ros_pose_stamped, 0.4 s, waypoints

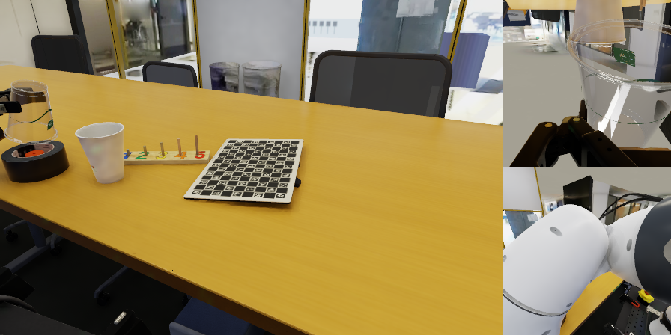R 443 286 155, 26 -96 5, 97 26 2, 68. Camera -6 -369 332, 83 34 -44, 37 -93 -1
pose: {position: {x: 0.4432, y: 0.2856, z: 0.1547}, orientation: {x: 0.426, y: 0.543, z: -0.434, w: 0.579}}
gripper: {position: 0.0680}

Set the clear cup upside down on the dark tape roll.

pose: {position: {x: 0.4431, y: 0.2902, z: 0.1493}, orientation: {x: 0.417, y: 0.545, z: -0.443, w: 0.577}}
gripper: {position: 0.0280}
